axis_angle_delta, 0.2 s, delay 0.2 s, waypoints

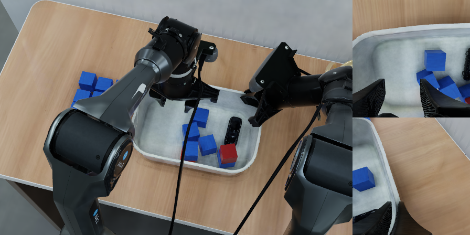R 379 -51 68, 15 66 -73, 94 -33 -11, 10. L 314 89 91, -1 1 -100, 0 -100 -1, 45. Camera -115 -28 959, 41 11 -90, 26 -97 0

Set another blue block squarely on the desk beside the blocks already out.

right position: 0.0 0.0 0.0; rotation: -0.90 0.26 0.34 0.6; gripper: 0.5
left position: 1.3 -4.0 -0.9; rotation: -0.58 -0.18 0.79 1.1; gripper: 4.5
